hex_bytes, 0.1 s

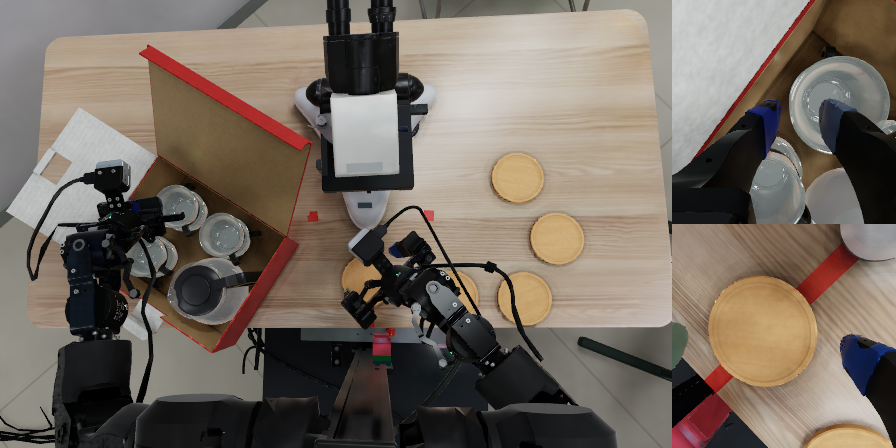R -1 867 37, -41 89 19, 69 17 70, 99. L -374 797 150, -5 87 48, 100 0 9, 26. Camera 926, -7 99 14, 100 7 0

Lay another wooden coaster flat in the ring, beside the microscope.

7FA7FE80A800800800000800800800800800800BF1
